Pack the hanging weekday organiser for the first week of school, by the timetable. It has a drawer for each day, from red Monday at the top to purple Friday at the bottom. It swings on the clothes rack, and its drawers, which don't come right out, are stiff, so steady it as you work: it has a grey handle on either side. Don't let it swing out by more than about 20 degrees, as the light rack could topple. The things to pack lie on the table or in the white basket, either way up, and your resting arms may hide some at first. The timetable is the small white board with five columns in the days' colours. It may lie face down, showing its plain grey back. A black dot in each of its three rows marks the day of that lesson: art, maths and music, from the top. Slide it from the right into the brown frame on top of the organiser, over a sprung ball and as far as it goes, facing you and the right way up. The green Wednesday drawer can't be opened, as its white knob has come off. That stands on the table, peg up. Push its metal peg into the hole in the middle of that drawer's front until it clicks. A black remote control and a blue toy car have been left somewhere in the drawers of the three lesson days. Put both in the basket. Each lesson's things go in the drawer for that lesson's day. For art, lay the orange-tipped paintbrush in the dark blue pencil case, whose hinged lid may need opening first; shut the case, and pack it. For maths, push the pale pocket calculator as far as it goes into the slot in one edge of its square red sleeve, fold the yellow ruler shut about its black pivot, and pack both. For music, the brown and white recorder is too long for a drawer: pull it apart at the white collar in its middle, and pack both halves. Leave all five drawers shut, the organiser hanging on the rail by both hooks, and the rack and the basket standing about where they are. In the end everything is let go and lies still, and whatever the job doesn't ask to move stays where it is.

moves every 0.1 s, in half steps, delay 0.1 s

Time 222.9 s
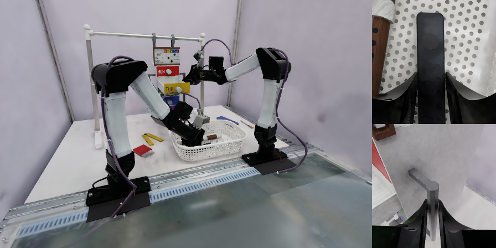C524 R494547501411500546546500589012 L514613426567564538550499413035

L524482499508508488490
L523482501506508490490
L519482503505506491490
L515484504504504493490
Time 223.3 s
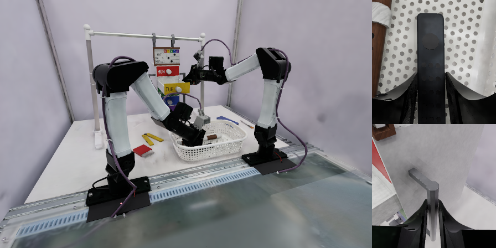C524 R494547501411500546546500589012 L516613425570562536547499412035

L512484505504502493490
L510484506505500494490
L509484508504500495490
L508484509504498495490
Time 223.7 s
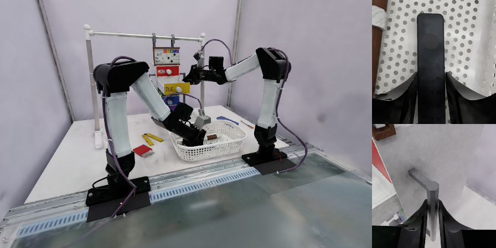C524 R494547501411500546546500589012 L517613424571561535545499411035

L505484510504498495490
L504486511504498495490
L504486511504498495490
L504488508
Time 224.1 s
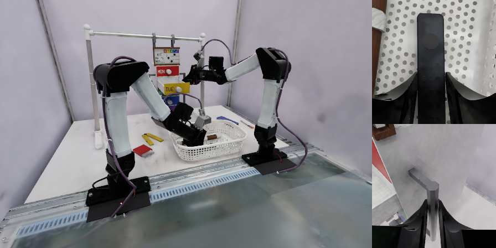C524 R494547501411500546546500589012 L517613425571560535545499411035

L503490505
L502490504
L502492504
L502492504
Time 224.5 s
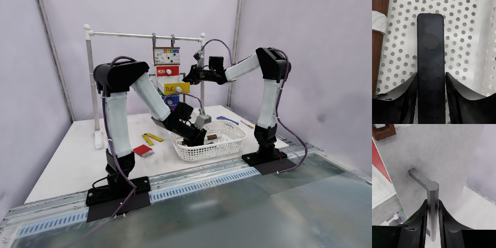C524 R494547501411500546546500589012 L518612425572559536545499411035

L502492504
L502492504
L502492504
L502494504
L503494503
L500494503
L500496503
L502496501
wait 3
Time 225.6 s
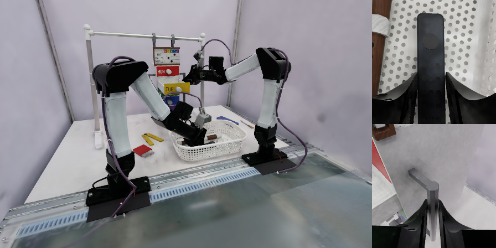C524 R494547501411500546546500589012 L518611425572559536545499411035

hold
L500502500499498502515
L500502500499498502515
L500502500500500503515
L496506499
L494508498
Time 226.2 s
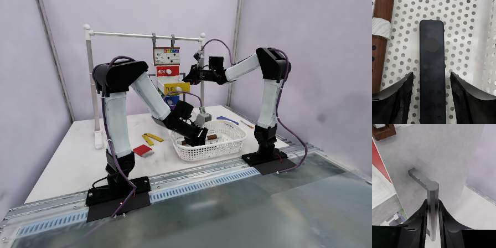C524 R494547501411500546546500589012 L518610426573558537546499411049

L494508498
L495508496
L495480496
L494452498
L494424498
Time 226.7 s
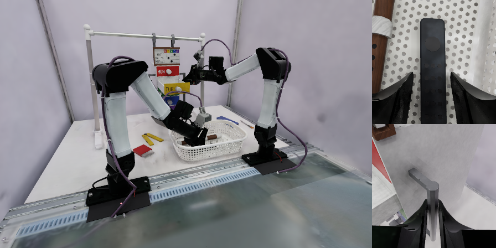C524 R494547501411500546546500589012 L518609426572559537546499411049

L494410498
L459416484497500503500
L426428469494498508500
L399456467491488511500
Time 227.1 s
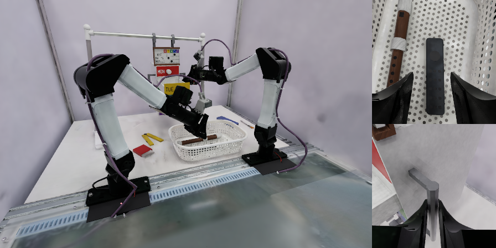C524 R494547501411500546546500589012 L516591426573555540547501412049

L394476473491480511500
L400504476488476511500
L396534480486468514500
L389548482483462514500
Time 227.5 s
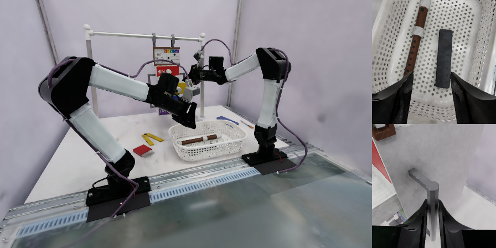C524 R494547501411500546546500589012 L502581425569553549556503418049

L407546486484464513500
L407538489487460510540
L406536491488458508540
L410538492486460507530
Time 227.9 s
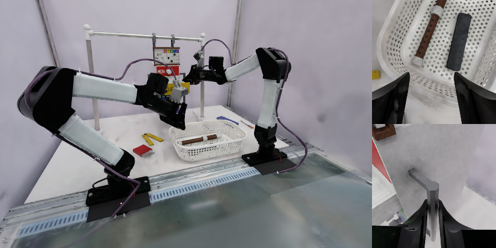C524 R494547501411500546546500589012 L490581424559554560570503429087

L404536492486458507500
L404536492486456507500
L414540490486462507500
L410540489486460507500
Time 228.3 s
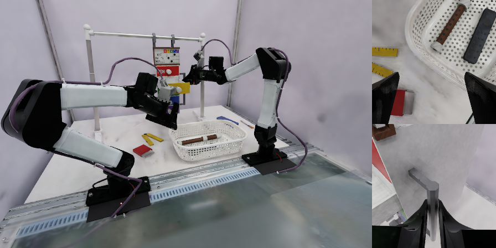C524 R494547501411500546546500589012 L476580424545554571583503444089

L407538489486458507500
L416540491486462507500
L411538490488460505500
L410538489486460504500
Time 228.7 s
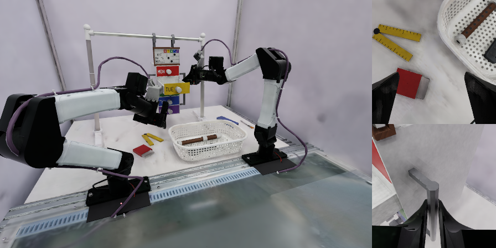C524 R494547501411500546546500589012 L464579424531553579592504461089

L417538490486462504500
L417536493487460502500
L417538495487458502500
L433538496487464502500
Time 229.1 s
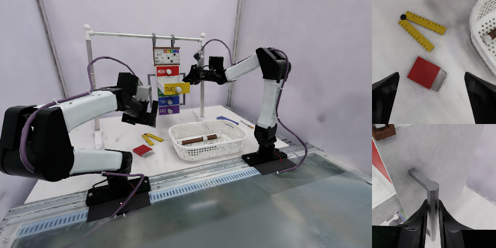C524 R494547501411500546546500589012 L451579424514553583598505481089

L435540505490460502500
L438542511492458501500
L437548528497448500500
L440544543503442500500
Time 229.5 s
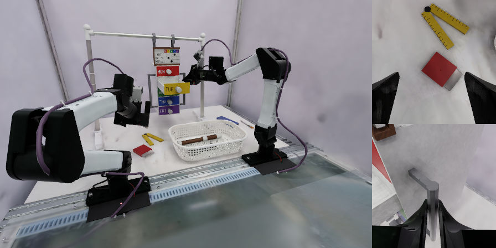C524 R494547501411500546546500589012 L442581425497554584600505500089

L461546564508440499500
L475544576513438500500
L494540587520442501500
L502536588526442501500
